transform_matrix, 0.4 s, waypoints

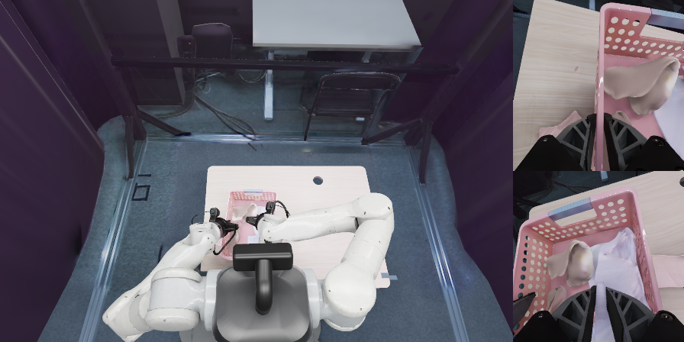R 348 -26 194, 51 8 -85, -14 -97 -18, 9. L 367 114 123, 55 -30 -78, -8 -95 31, 6. Camera -119 32 1367, 51 -3 -86, -1 -100 3
right matrix: 0.847 -0.143 0.513 0.348 -0.215 -0.973 0.085 -0.026 0.486 -0.182 -0.854 0.194; gripper: 0.009
left matrix: 0.835 -0.077 0.545 0.367 0.108 -0.948 -0.299 0.114 0.540 0.309 -0.783 0.123; gripper: 0.006

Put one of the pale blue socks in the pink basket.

right matrix: 0.849 -0.148 0.507 0.346 -0.215 -0.974 0.075 -0.023 0.483 -0.173 -0.859 0.180; gripper: 0.000
left matrix: 0.833 -0.076 0.548 0.368 0.110 -0.948 -0.298 0.115 0.542 0.309 -0.782 0.124; gripper: 0.000
